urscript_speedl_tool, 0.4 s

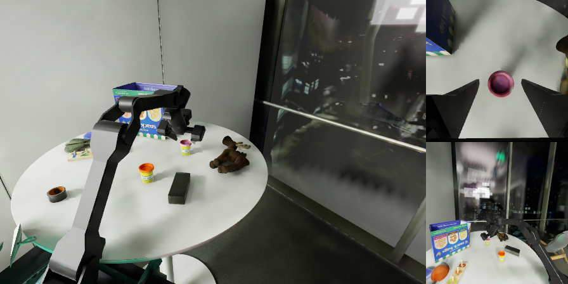R -103 386 788, 15 85 51, 96 0 -29, 78. Camera 452, 2 44 90, 100 -4 0

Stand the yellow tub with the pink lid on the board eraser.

speedl(in_tool([-0.009, 0.001, 0.015, 0.00, 0.00, 0.00]), a=5)
rq_move(22)
